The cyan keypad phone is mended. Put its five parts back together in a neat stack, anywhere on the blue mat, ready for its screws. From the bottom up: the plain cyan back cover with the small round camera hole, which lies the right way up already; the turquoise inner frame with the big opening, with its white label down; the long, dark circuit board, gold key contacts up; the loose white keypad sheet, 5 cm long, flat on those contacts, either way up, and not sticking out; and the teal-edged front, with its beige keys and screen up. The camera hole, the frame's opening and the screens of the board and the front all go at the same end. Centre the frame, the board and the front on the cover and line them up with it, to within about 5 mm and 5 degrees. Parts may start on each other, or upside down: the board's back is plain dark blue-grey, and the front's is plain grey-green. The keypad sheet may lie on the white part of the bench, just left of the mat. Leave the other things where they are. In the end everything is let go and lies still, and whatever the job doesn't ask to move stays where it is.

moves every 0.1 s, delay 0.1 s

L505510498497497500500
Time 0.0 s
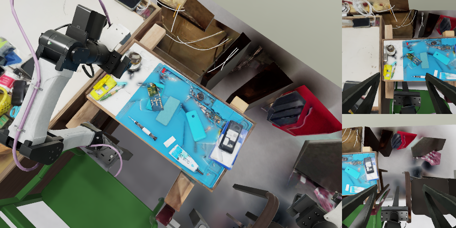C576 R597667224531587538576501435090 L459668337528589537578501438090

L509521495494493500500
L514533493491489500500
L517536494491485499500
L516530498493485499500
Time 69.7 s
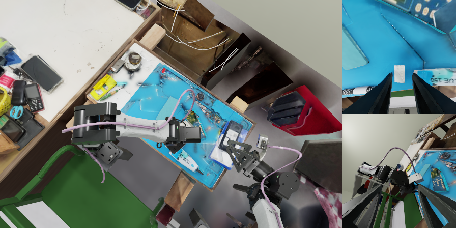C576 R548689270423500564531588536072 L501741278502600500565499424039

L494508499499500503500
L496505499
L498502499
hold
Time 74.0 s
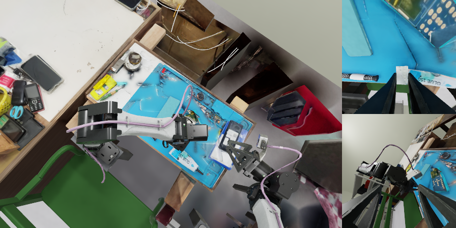C576 R548689270423500564531588536072 L505735279499600499584500445022

L515492509501470500500
L517491509501470499500
L517491509501470499500
L516491509501469499500
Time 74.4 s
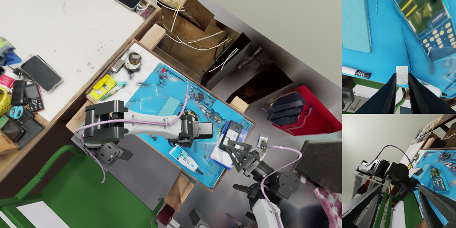C576 R548689270423500564531588536072 L509735280498600499595501469022

L516491509501469499500
L515492509501469500500
L514492509500471500500
L510492507500477500500
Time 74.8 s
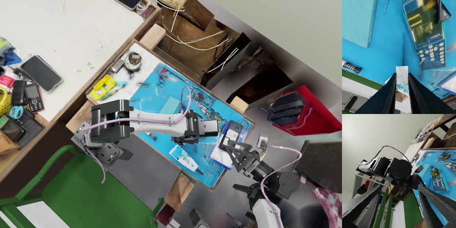C576 R548689270423500564531588536072 L514735282499600499600501495022

L508492507500480500500
L509491506500481500500
L511491506500480499500
L510492506500481499500
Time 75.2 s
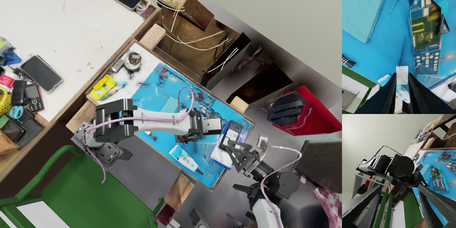C576 R548689270423500564531588536072 L516735283499600499599501513022

L509492506500481500500
L507492505500486500500
L505492504500490500500
L502492503500494500500
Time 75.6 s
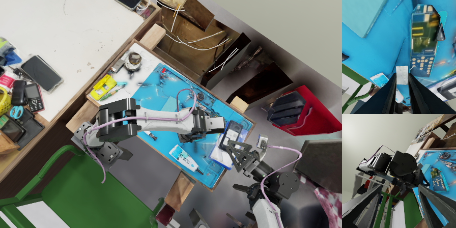C576 R548689270423500564531588536072 L519735284499600499596501526022

L501493503500495500500
L502492503500496500500
L502492503500497500500
L502493503
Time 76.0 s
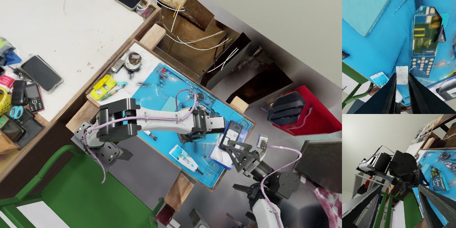C576 R548689270423500564531588536072 L519735284499600499596501529022

L500496502
hold
hold
hold
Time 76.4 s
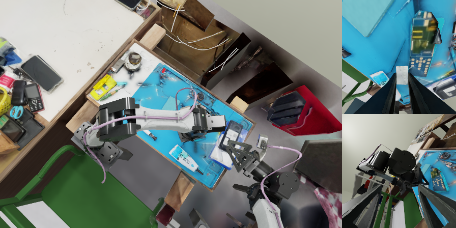C576 R548689270423500564531588536072 L519733285498600499595502531022

hold
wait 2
L511501504
L519502508
L520503509501500499500
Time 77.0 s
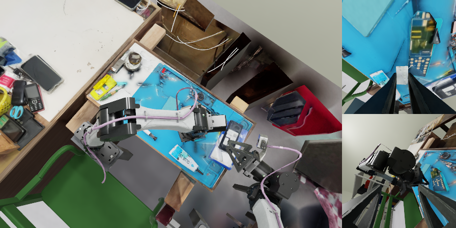C576 R548689270423500564531588536072 L521733285499600499595501531022

L514507508
L509509506
L509509506
L507508506
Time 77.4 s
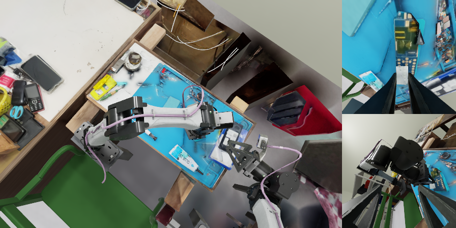C576 R548689270423500564531588536072 L527734287501600499594500533022

L504507505501502502500
L502507503501503501500
L500508502501503501500
L498509501
